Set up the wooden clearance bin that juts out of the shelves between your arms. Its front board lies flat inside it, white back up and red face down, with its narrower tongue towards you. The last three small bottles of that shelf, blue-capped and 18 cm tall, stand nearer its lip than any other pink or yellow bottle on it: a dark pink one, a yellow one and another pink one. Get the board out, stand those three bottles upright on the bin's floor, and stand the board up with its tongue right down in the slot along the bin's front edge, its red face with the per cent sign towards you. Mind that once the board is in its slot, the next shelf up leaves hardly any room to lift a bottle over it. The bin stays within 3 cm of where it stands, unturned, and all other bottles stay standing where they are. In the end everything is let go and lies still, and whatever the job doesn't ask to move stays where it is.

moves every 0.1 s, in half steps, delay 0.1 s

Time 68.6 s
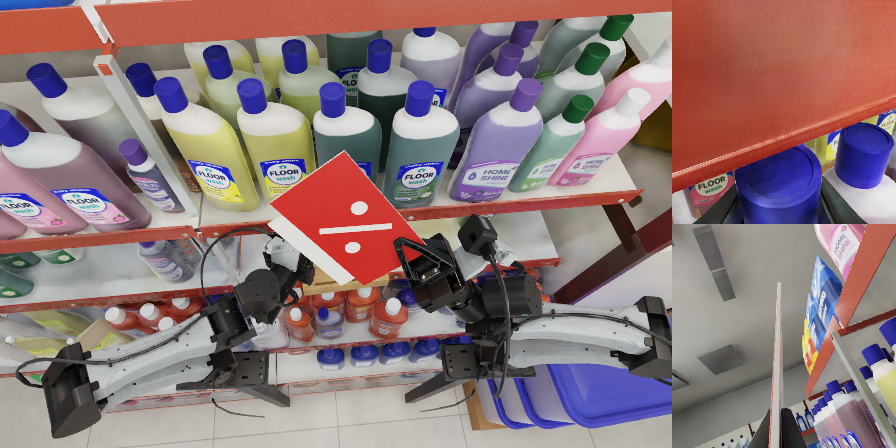C562 R519613301436427523494535594003 L486682340543511590590499457030

L500524500497502506490
L502512498
hold
hold
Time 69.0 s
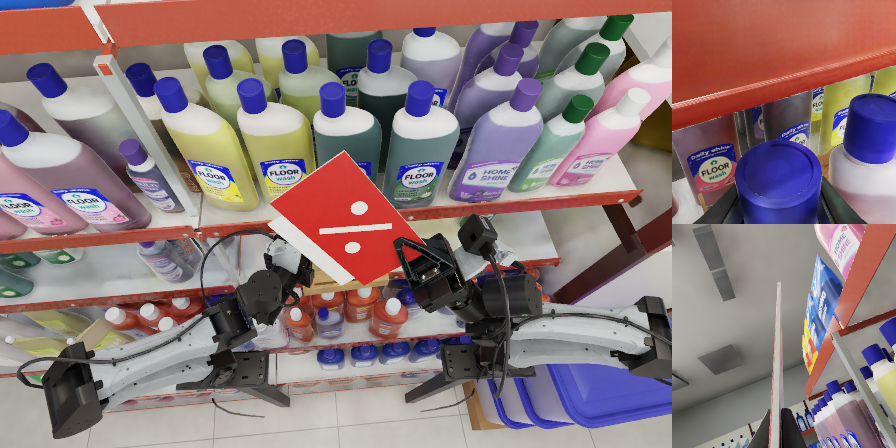C562 R519613301436427523494535594003 L486685340543514589590500457030

hold
hold
hold
L500498500500500500517
L500498500500500500517
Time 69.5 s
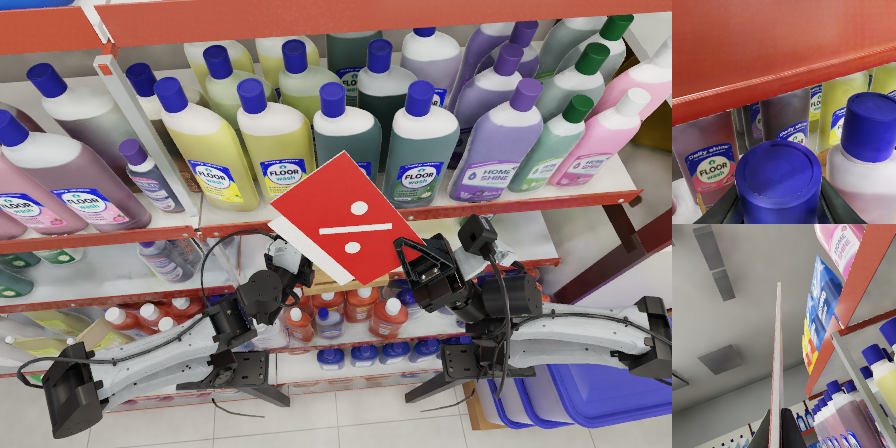C562 R519613301436427523494535594003 L486685339543514589590500456030

L500498500500500500514
hold
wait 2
L494496489
L490492478
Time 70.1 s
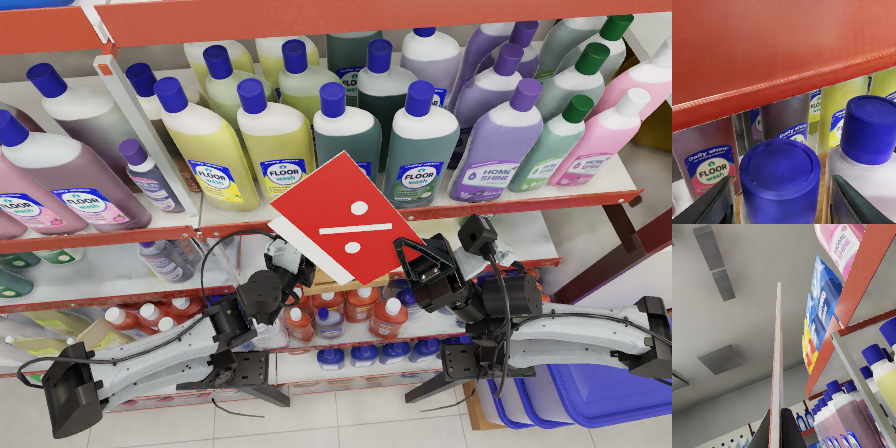C562 R519613301436427523494535594003 L486685339543514589590501456045

L480482462
L474478453
L471476444498494498500
L472478440494492497500
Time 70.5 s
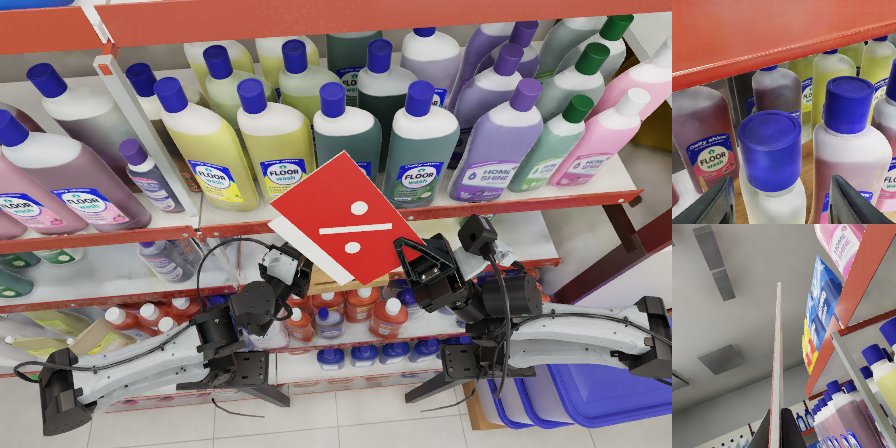C562 R519613301436427523494535594003 L484684330547516587588503452045

L476474437490490496500
L478476437487486494500
R497522504507498493498 L481478444488484490540
R495544507513498484498 L484478451489484484540
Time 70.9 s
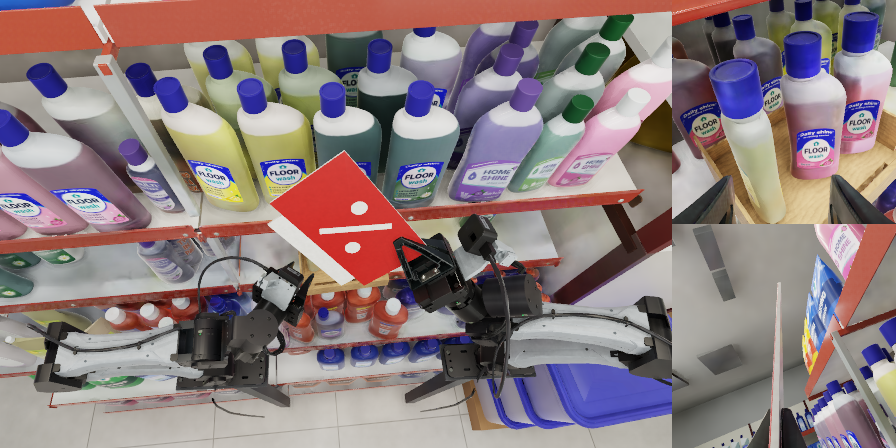C562 R519613301435427522494534594003 L482686317548528583585509448066

R492572509519496473498 L487482459489484482532
R485598508522494465498 L492480462490486478514
R482586501517492470498 L498476477492486474507
R480590501518490467498 L502476478493488472500
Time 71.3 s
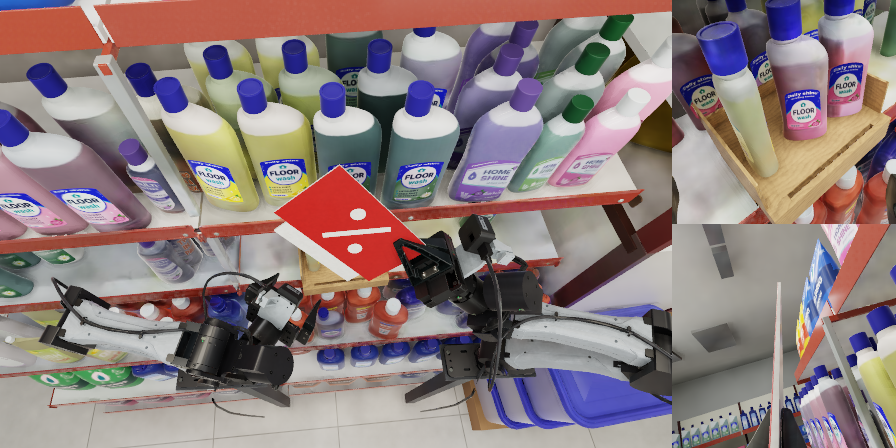C562 R519622303428433517499525597003 L481687309546534582585509448097

R483598503521490463498 L498482475492490478500
R487590504518490467498 L502482476493492481500
R486596500518488465498 L506482475492494478500
R487604502519490463498 L505484472493496479500
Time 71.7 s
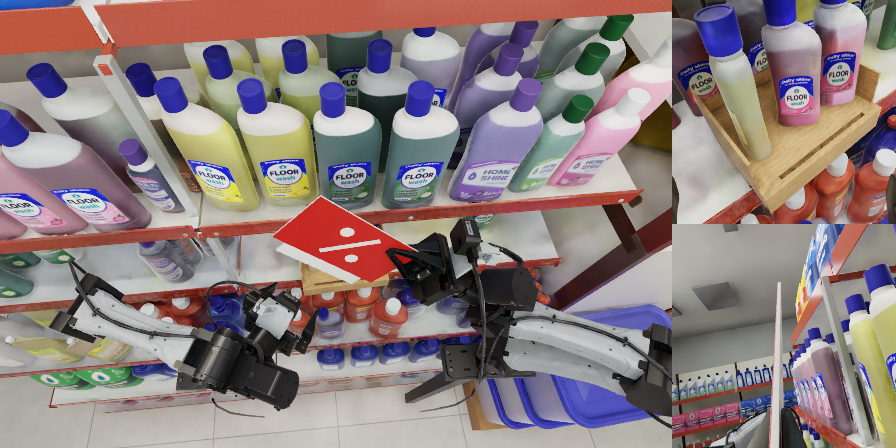C562 R518633305418443508500515599003 L480688305545537581586508449097

R489596502516492466498 L506484477495496481500
R491600505518492465498 L508484477495496481500
R495604507521492463498 L508482477495496483500
R495598507518494465498 L508484479497498483500
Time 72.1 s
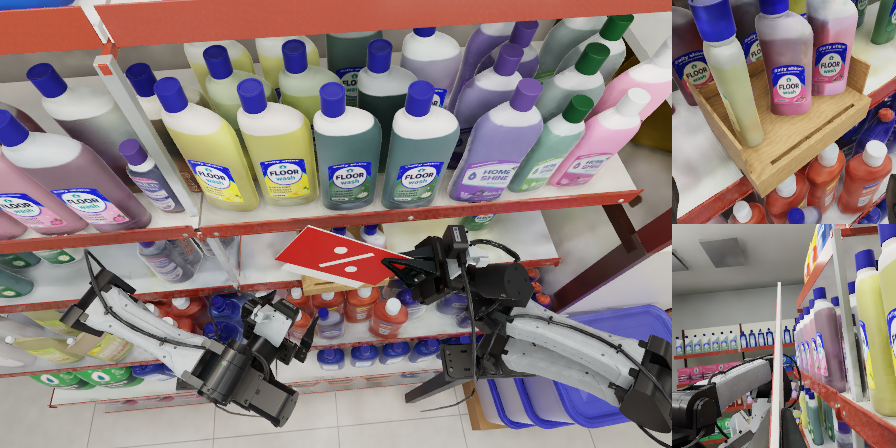C562 R518645307411455502499506600003 L479688301545539580586506449097

R495604507518492465498 L507486481495498483500
R498610510521492463498 L505488483496498485500
R500604510518492467498 L507488483496500487500
R502606511518492467498 L508488487496500489500
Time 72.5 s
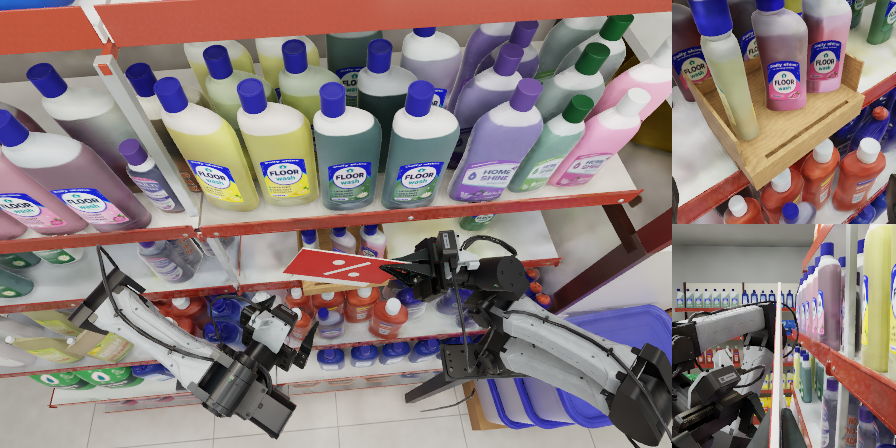C562 R518657309405470496497495600003 L479688299546538580586503449097

R504610513518492467498 L507488493497500491500
R506608513518492468498 L507490495
R508608514517492470498 L505488495
R511610516517492472498 L505488497
